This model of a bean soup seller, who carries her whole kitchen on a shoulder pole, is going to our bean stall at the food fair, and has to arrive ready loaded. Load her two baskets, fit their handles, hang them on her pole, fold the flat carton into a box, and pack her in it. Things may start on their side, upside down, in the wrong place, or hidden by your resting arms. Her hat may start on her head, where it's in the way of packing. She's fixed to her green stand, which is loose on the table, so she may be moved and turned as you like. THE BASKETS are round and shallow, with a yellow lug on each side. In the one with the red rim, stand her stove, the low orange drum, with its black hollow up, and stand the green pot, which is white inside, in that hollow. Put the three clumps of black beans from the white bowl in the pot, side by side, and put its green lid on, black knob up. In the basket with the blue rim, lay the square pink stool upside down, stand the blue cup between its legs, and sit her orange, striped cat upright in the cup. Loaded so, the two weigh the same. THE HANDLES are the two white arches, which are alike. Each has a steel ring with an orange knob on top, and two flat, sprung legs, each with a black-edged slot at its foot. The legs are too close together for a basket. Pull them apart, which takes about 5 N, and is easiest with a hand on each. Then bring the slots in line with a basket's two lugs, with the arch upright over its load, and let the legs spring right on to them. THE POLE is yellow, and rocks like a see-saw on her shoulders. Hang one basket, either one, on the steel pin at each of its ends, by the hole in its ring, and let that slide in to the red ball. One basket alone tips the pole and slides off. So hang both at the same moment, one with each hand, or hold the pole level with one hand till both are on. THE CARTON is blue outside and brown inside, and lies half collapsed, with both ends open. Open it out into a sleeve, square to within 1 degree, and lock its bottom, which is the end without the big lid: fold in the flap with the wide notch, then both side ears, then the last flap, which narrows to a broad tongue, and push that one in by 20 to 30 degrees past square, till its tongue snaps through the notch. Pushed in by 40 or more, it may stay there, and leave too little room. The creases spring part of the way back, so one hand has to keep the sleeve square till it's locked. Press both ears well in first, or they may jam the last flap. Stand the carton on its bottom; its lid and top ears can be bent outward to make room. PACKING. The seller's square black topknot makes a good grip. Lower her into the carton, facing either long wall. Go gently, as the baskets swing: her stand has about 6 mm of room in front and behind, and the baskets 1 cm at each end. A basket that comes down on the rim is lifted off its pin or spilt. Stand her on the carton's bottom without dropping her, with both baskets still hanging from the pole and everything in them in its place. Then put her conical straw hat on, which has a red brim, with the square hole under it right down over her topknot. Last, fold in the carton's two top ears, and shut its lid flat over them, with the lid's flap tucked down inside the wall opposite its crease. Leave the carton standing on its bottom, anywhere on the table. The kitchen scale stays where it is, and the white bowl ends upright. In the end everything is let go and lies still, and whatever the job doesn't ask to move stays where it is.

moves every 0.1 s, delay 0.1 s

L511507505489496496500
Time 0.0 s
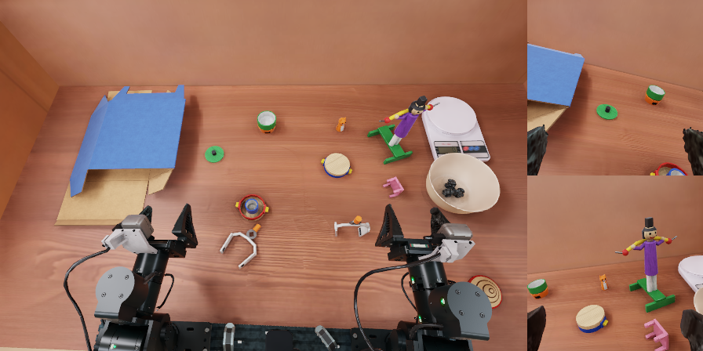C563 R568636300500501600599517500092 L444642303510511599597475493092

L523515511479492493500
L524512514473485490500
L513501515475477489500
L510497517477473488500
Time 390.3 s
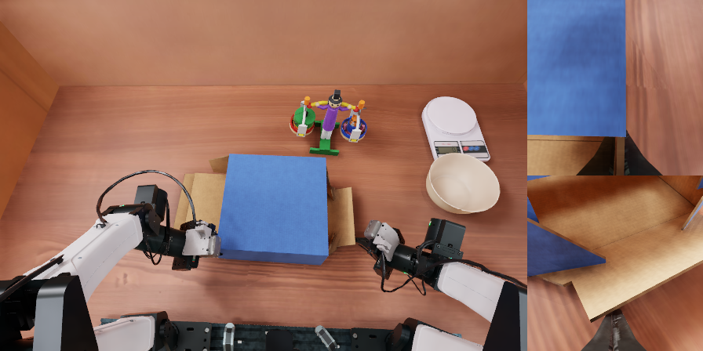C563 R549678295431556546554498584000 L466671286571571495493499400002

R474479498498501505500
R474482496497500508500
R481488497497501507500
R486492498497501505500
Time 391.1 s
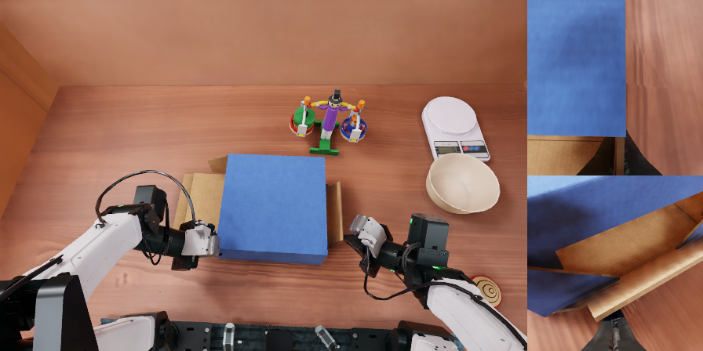C563 R540672295431557545556501583000 L466671286570571495494499400002

R494494500
R496495500
R496495500
R496494500
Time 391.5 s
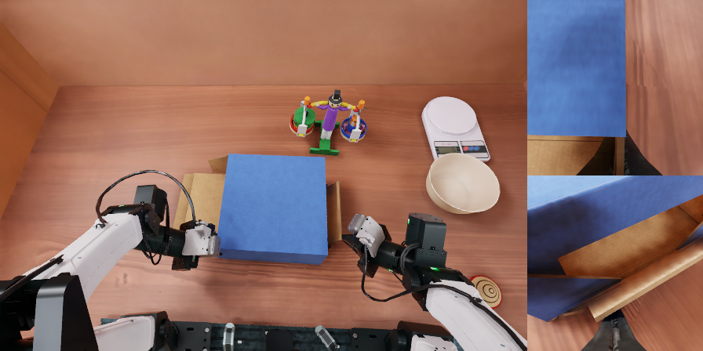C563 R539672295432557545557502582000 L466671287570571495494499400002

R496494500
R496494500
R496494500
R496494500
R497495500
R497497500
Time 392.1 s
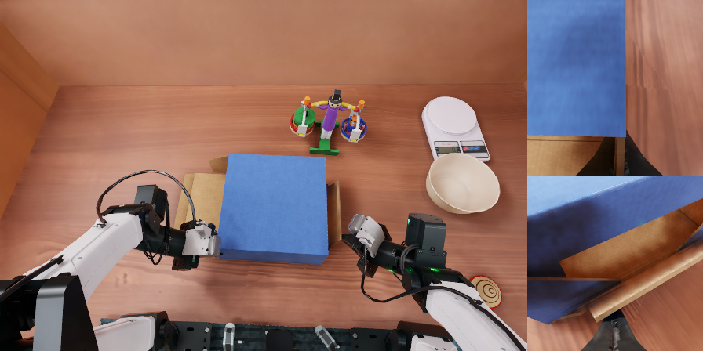C563 R539671295432557546557502582000 L466671287571571495493499400002

R497497500
R497497500
R498497500
R498497500
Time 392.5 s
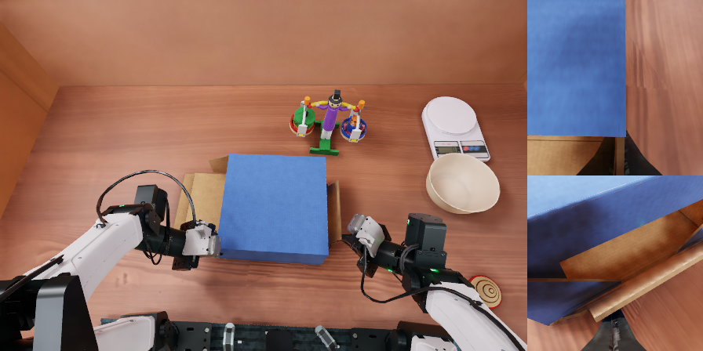C563 R539671295432557546557501582000 L466671287571570495494499400002

R498497500
R498497500
R498497500
R498497500
R498497500
R498498500
R498498500
R498498499
R498498499
R498498500
R498498499
R498499499
R494498501501493504500
R490497502502487508500
R487496504504482510500
R486491508507480511500
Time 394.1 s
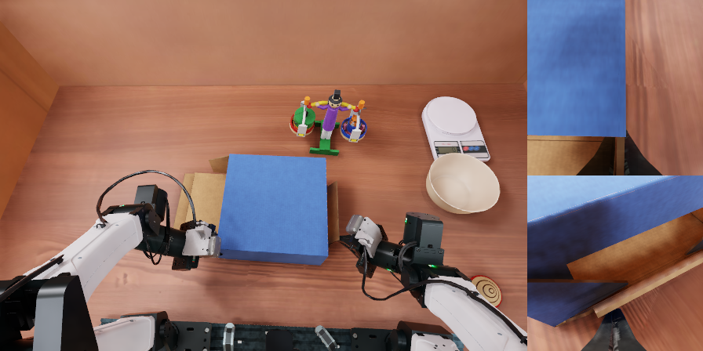C563 R537672295426554540551506586000 L466671286570571495493500400002

R486489509509479511500
R485489509510479511500
R484491507510485508500
R483492505509491505500
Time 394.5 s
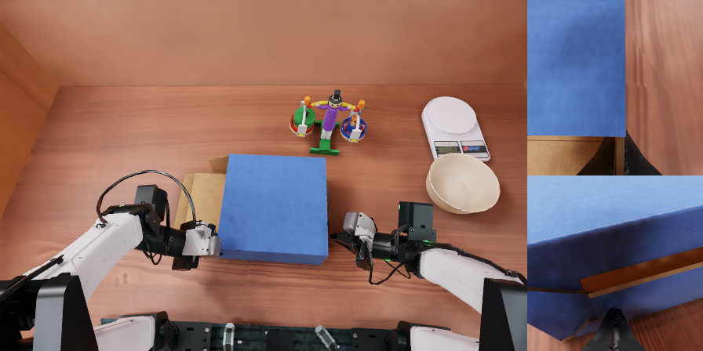C563 R532672296414545526532507594000 L466671287570571495493500400002

R481493502505496503500
R481499497
R480500491495499503500 L501500498
R480499489494498503500 L502500498
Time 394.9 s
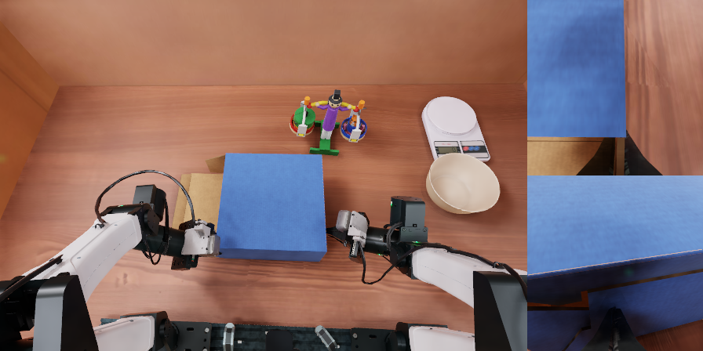C563 R528670299413542528529496596000 L465671287570571496495499400002

R481499487494497504500 L503500498
R487500489494498503500 L503500498
R490502490494499502500 L503500498
R490503491495499501500 L503500498
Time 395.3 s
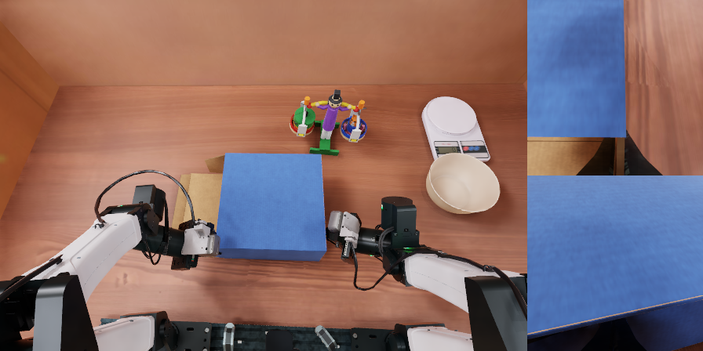C563 R524669298412540526528498596000 L465671287570571496495499400002

R489503491495499501500 L503500498
R488503491495499501500 L503500498
R489503491496498501500 L503500498
R492503491496498501500 L503500498
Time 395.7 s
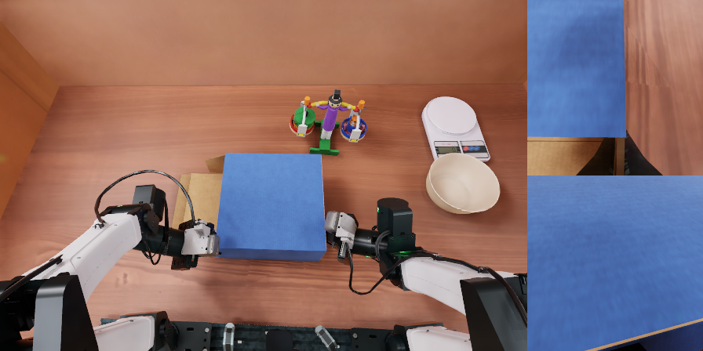C563 R522670298413540527529498596000 L465671287570571496495499400002

R493503491496497501500 L503500498
R494503491496497501500 L503500498
R494503491497497501500 L503500498
R493503491497496501500 L503500498
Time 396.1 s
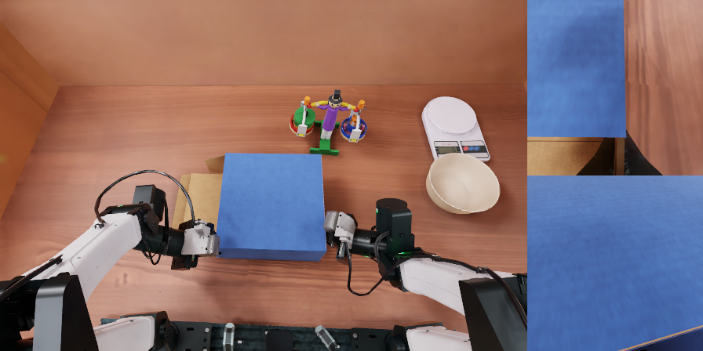C563 R522670298413540528530499595000 L465671287570571496495499400002

R494503491497496501500 L503500498
R494503491497496501500 L503500498
R493503491497496501500 L503500498
R507503494497497501500 L503500498
R521503497497497500500 L503500498
R533499502499497501500 L503500498
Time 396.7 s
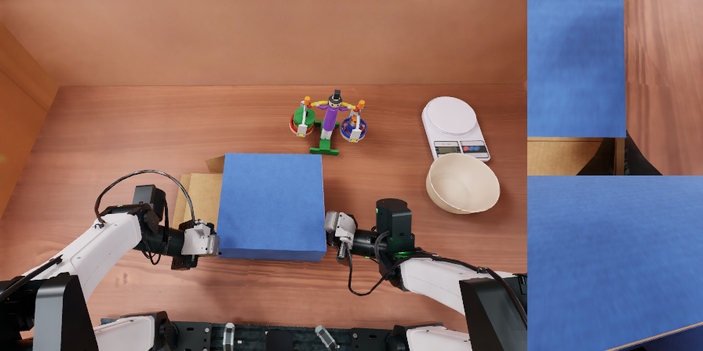C563 R523671296412541525529504596000 L465671287570571496495499400002

R539493513508498500500 L502500498
R541486517512498495500
R542482516513497490500
R532488516515497489500
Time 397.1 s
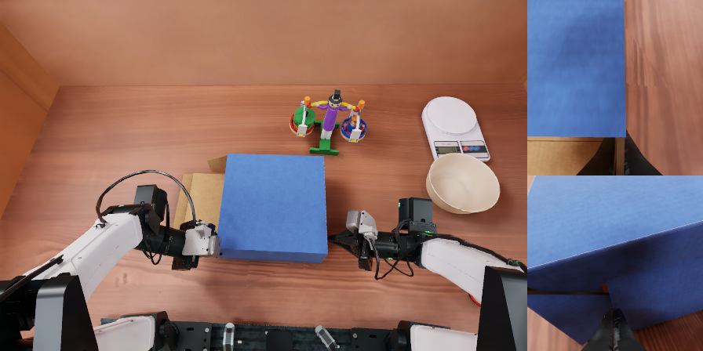C563 R532669294411540520529517594000 L466671287570571495494499400002

R533487516515496482500
R538485509507497476500
R546480510505498469500
R550482511505498466500
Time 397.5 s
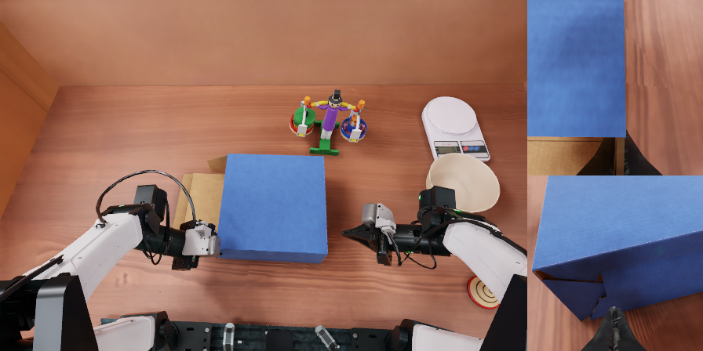C563 R540660295414548518527511596000 L466671287570571495494499400002

R540494508504498472500
R530505505502499480500
R521510501500500486500
R517508501499501490500
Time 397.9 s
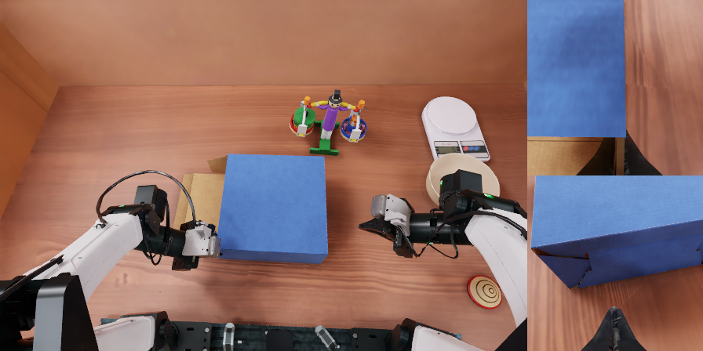C563 R547655297424563519526503597000 L466671286571571495493499400002

R516506502499501491500
R515505502499501492500
R515504502499501492500
R515504503500502493500
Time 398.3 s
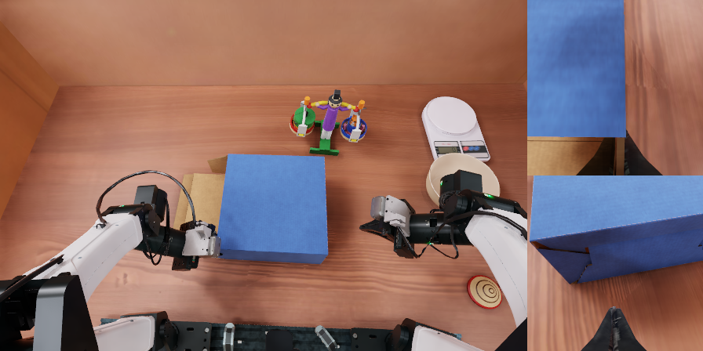C563 R548655296425564518525503597000 L466671286571571495493499400002

R515504503500502493500
R514504503500502493500
R514504503500501493500
R514504503500501493500
R514504503500501493500
R514504503500502493500
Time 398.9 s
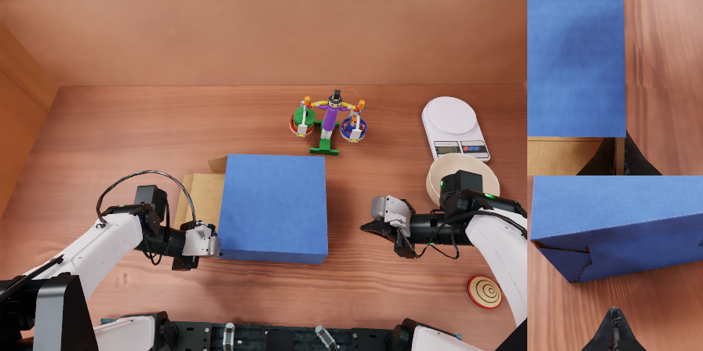C563 R548655296426564518525502597000 L466671286571571495493499400002

R514504503499502493500
R511504502499501494500
R510503502499501494500
R510503502499501494500
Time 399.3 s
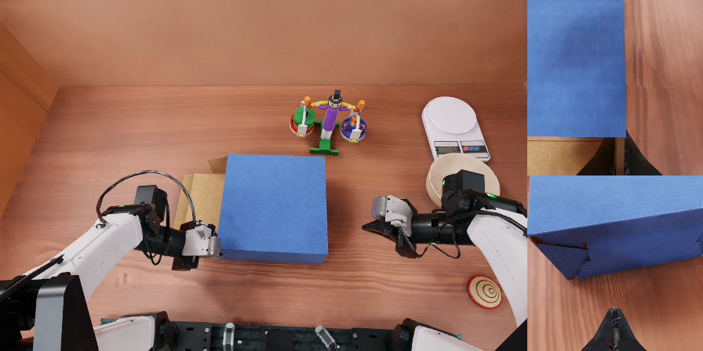C563 R549655297427565518526502597000 L466671286571571495493499400002

R510503502499501495500
R509503502499501495500
R509503502499501495500
R509503502499501495500
R509503502499501495500
R509503502499501495500
R509503502499501495500
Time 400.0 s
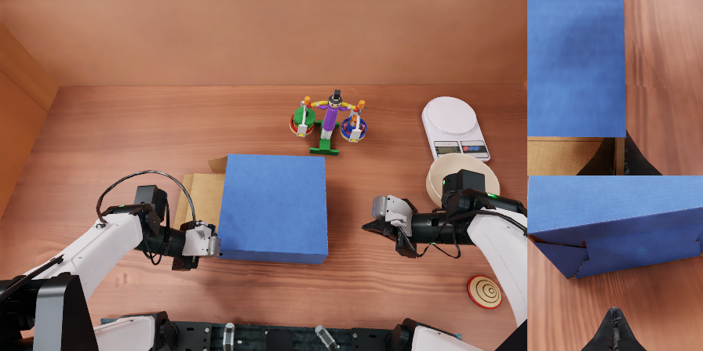C563 R549655297427566518526502597000 L466671286571571495493499400002

R508503501499501496500
R505503500
R503502500
R502501500
